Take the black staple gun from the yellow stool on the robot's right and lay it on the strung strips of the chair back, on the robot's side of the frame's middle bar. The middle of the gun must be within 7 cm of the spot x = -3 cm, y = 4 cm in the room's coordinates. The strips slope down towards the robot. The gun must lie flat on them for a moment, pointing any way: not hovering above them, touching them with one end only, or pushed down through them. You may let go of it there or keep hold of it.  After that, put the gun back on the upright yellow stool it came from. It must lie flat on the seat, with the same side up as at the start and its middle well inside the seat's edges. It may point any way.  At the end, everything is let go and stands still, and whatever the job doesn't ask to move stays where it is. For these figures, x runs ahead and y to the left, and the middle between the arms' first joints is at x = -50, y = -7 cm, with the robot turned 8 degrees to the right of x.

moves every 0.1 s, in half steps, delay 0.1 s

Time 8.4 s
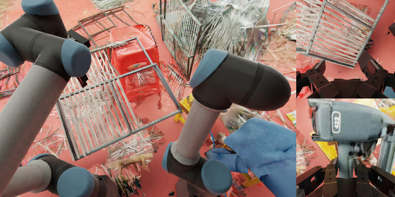C555 R590723412499600505600501506030 L431633363500600500578500437085

R399396483507484504490
R392404481507484504490
R375422479506488501490
R372434476505490503490
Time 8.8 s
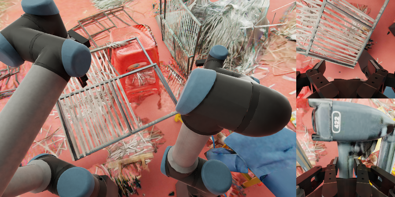C555 R572704409496599510599502516030 L431633363500600500578500437085

R362454474503494503490
R360466474503494503490
R356482473502494500490
R356488473502492500490
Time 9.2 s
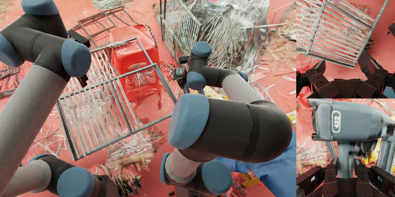C555 R548695405494599513598503520030 L431633363500600500578500437085

R355494472502492500490
R355494472503494503490
R356494473503494503490
R356494475504494501490
